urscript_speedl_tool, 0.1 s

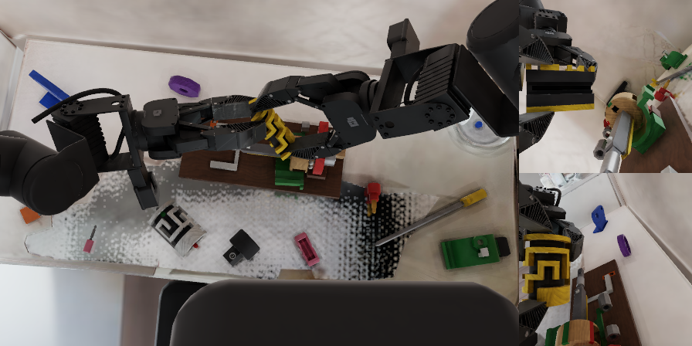R 20 703 211, -77 64 1, 55 66 -51, 80. L -1 694 225, 99 3 13, -12 66 75, 55. Camera 855, 0 98 21, 100 0 0

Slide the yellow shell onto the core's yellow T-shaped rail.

speedl(in_tool([0.000, 0.000, 0.000, 0.00, 0.00, 0.00]), a=5) # right
rq_move(38) # right
speedl(in_tool([0.000, 0.000, 0.000, 0.00, 0.00, 0.00]), a=5) # left
rq_move(222) # left
